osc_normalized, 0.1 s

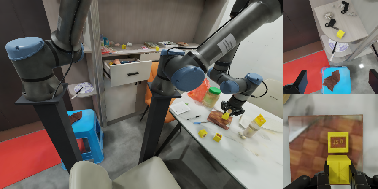R -105 -779 87, 11 -14 -98, -81 -59 0, 27. L 378 368 672, 50 0 -86, 2 -100 1, 87. Camera -565 -3 620, 79 -24 -57, -22 -97 11

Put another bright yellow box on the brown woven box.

[0.001, 0.001, -0.022, 0.000, 0.000, 0.000, 1.00, 0.000, 0.000, 0.000, 0.000, 0.000, 0.000, -1.00]
